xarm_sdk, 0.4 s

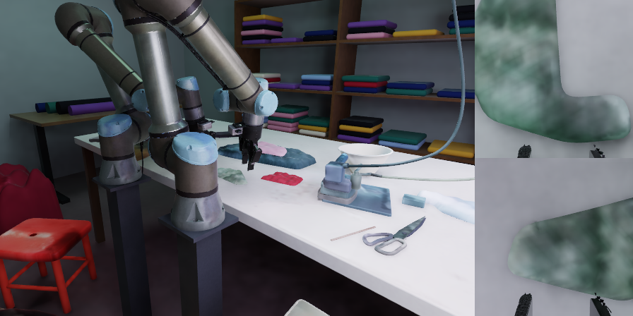R 351 -99 65, 7 19 -98, 33 92 21, 45. L 293 89 66, 20 -4 -98, -97 16 -21, 44. Camera -490 -863 432, 69 67 -29, 70 -72 0
right.set_servo_cartesian([350.7, -99.5, 65.4, 168.2, 0.0, 160.3])
right.set_gripper_position(435)
left.set_servo_cartesian([292.9, 88.8, 66.5, -168.1, -0.1, -99.4])
left.set_gripper_position(429)

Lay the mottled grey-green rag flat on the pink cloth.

right.set_servo_cartesian([305.9, -107.9, 48.3, 168.1, -0.1, 157.1])
right.set_gripper_position(429)
left.set_servo_cartesian([237.1, 79.2, 49.6, -168.1, -0.1, -92.2])
left.set_gripper_position(431)
